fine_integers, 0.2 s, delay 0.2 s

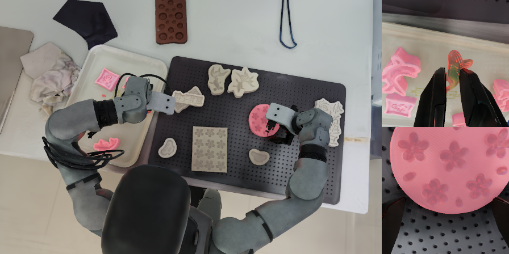R 327 -268 19, 6 27 -96, 96 -27 -1, 81. L 283 145 72, -2 10 -99, -100 -6 2, 13. Camera 107 -36 774, 21 4 -98, 21 -98 0
32692,-26772,1933,-23485,-17768,-3221,8083,28259,14485,7156,-22426,21088,1357,1336

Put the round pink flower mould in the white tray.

31985,-25132,1981,-22255,-17332,-4888,8167,27306,7802,6785,-23517,19919,1488,680
